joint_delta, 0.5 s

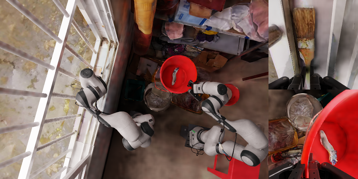R joints 77 -32 -37 -131 -12 121 -108, 392 -13 836, 12 30 -94, 42 85 33, 5. L joints 31 -20 20 -101 27 75 55, 135 719 973, -33 12 -94, -2 -99 -12, 13. Camera 138 382 2176, 9 3 -100, 22 -98 -1

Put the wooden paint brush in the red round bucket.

R500500500500500500500495 L499551489655506393544487
